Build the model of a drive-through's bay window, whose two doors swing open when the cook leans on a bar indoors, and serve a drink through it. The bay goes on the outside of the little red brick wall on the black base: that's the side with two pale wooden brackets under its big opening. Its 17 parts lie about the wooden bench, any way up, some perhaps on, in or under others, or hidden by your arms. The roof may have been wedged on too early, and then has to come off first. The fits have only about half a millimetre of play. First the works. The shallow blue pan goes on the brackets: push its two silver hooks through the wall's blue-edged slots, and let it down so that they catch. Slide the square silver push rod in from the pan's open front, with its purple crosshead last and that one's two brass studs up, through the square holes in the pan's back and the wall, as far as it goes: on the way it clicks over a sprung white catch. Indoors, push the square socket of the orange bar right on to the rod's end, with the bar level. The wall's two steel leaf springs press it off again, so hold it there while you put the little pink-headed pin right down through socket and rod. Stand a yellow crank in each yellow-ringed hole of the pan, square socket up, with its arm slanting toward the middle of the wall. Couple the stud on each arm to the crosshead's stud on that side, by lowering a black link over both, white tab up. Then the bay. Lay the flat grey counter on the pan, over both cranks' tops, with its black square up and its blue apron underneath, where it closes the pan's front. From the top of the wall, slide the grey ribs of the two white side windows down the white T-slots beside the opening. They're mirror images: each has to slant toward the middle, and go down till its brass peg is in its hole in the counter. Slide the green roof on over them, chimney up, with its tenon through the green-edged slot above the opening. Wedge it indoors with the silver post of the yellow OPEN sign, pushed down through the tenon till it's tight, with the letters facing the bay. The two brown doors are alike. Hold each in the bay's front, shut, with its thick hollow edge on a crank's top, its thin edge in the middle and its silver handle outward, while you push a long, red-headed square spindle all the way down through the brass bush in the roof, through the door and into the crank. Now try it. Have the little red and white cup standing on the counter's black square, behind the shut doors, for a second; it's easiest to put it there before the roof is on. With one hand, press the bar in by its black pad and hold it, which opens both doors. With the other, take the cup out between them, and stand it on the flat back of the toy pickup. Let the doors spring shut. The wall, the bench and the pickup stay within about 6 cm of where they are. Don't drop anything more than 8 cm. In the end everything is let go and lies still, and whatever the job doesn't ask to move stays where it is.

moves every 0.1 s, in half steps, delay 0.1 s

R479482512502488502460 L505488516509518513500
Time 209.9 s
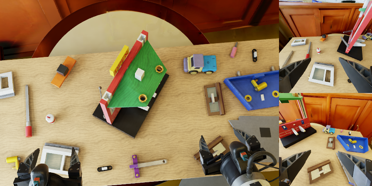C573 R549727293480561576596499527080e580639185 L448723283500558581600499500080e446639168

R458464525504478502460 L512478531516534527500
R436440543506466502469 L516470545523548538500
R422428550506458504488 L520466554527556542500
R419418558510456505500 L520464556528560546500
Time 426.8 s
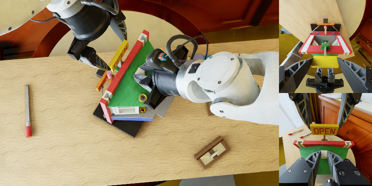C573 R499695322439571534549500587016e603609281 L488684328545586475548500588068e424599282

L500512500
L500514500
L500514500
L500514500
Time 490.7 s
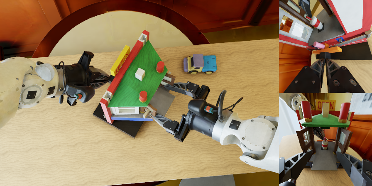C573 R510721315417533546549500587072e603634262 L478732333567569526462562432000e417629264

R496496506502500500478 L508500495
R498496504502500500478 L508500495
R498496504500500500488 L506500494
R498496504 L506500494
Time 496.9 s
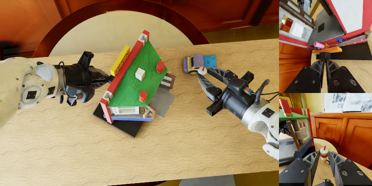C573 R543725338441533574579501562022e604634260 L478731333567569526462562432000e417629264

R533536563500522500490 L508500495
R515538539500512500490 L508500495
R503536516 L508500495
R496530506 L508500495
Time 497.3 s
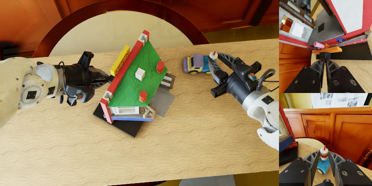C573 R549732348450533580585500553022e598640262 L478731333567569526462562432000e417629264

R496518500 L506500494
R496506502 L508500495
L508500495
L508500495
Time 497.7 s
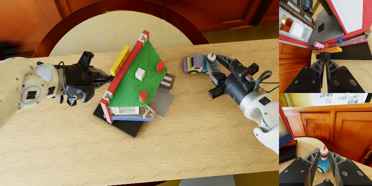C573 R548734348450533580585500553022e595642262 L478731333567569526462562432000e417629264

L508500495
L508500495
L508500495
L508500495
L508500495
R500502500500502500490 L508500495
R500506500500504500490 L508500495
R500508498498506500490 L508500495
R500510498498506502490 L508500495
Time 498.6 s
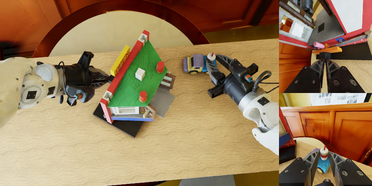C573 R549735348452534581586501551022e594643262 L478731333567569526462562432000e417629264

R498510498 L508500495
R498510498 L508500495
R498508498 L508500495
R500508500 L508500495
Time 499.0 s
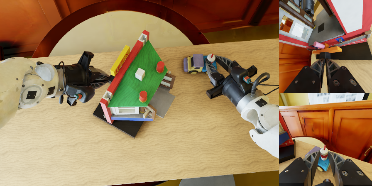C573 R548737348453533582587502550022e592644262 L478731333567569526462562432000e417629264

R500508500 L508500495
R500500500 L508500495
R500500500 L508500495
L508500495
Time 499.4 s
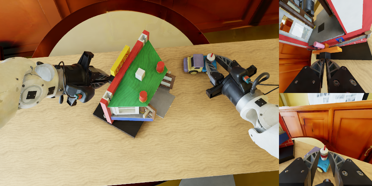C573 R548737348453533582587502549022e592644262 L478731333567569526462562432000e417629264

L508500495
L508500495
R502502500502500500514 L508500495
R502500500502500500509 L508500495
R498502498500500500506 L508500495
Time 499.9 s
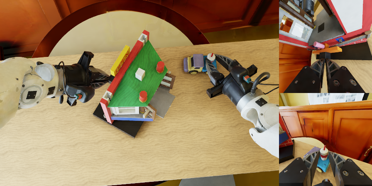C573 R549737349453533582587501549031e591644262 L478731333567569526462562432000e417629264

L508500495
L508500495
L508500495
R503498492 L502500498
R505494486 L496500504
R518490473 L487502509
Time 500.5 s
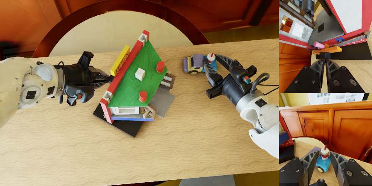C573 R548736347453533582587502550031e593644261 L478731333568569525462562432000e418629264

R525486466 L481502513
R529486458 L479502514
R531484458 L479502514
R529488462 L479502514
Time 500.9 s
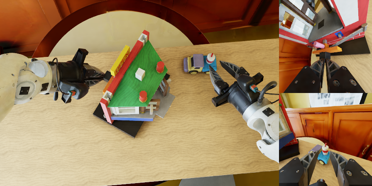C573 R552733340452533582587502550031e599640258 L474732335568569525462562432000e419630265

R524490470e528488472 L477502514
R513494483e516496475 L475500514
R511502489 L475496512
R504502494 L471484506
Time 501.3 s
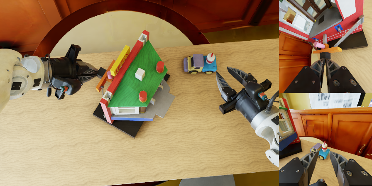C573 R555732336453533582587502550031e603638255 L470732337568569524462562432000e419629265

L466472501
L462462499
L466460497
L474466500
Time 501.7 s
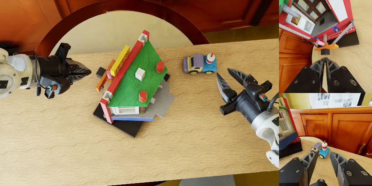C573 R555732336453533582587502550031e603638255 L464725336568569524462562432000e414626263

L478474500
Re501506488 L488484503
Re501506490 L492494505
R500504494 L496498506
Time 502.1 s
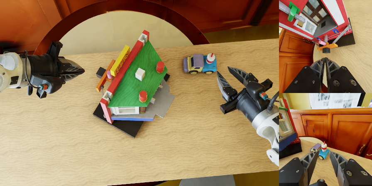C573 R556731337453533582587501549031e604639254 L462722335568569524462562432000e410623262

R496504496 L496498506
L496498506
L496498506
L496498506
L496498506
L496500504
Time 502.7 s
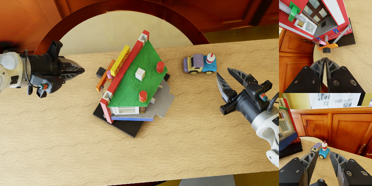C573 R555732336453533582587502550031e603639253 L462722335568569525462562432000e410623262

L496500502
hold
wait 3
R502500500500500500540 L498500502500500500540
R500500500500500500540 L500500500500500500540
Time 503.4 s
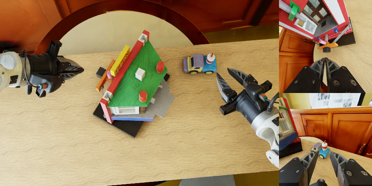C573 R555732336453533582587501550045e603639253 L461722336568569525462562432011e410623262

R500500500500500500535 L500500500500500500540
R500500500500500500516 L502500500500500498540
R500500500500500500505 L500500500500500500535
L500502500500500500519
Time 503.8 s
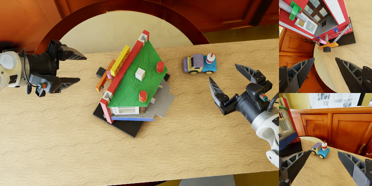C573 R555732336453533582587501549079e603639253 L461722336568569525462563432074e410623262

L502502498500500500505
hold
hold
hold
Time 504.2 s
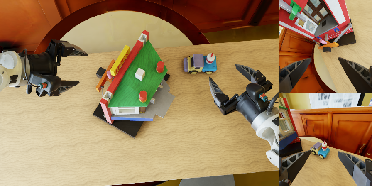C573 R555732336453533582587501549079e603639253 L461722336568569525462563432079e410623262

hold
hold
hold
hold
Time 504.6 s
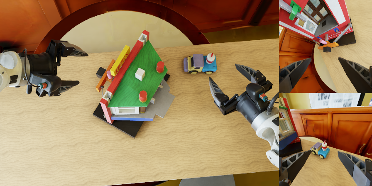C573 R555732336453533582587501549079e603639253 L461722336568569525462563432079e410623262

hold
hold
hold
hold
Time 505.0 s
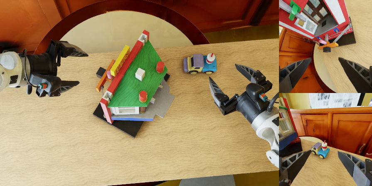C573 R555732336453533582587501549079e603639253 L461722336568569525462563432079e410623262

hold
hold
hold
hold
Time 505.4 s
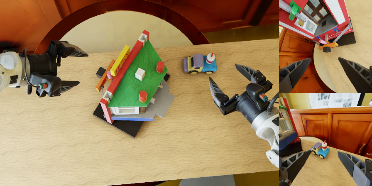C573 R555732336453533582587501549079e603639253 L461722336568569525462563432079e410623262

done
